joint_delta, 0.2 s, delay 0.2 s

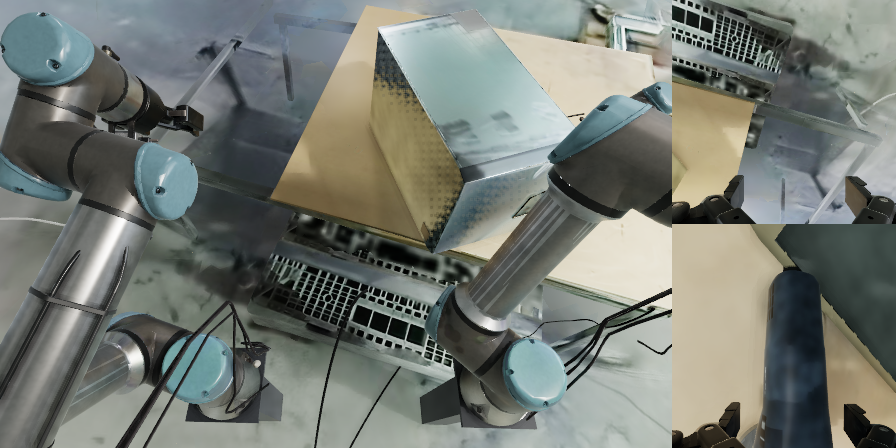R joints 48 -63 95 -118 -68 -11, 606 -547 84, 22 31 -93, 49 79 38, 88. L joints 72 -125 111 -104 -81 -15, 384 366 417, 48 1 -88, 0 100 1, 88. Camera -119 48 933, 51 1 -86, 2 -100 0

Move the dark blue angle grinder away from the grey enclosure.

R509519513465501510500
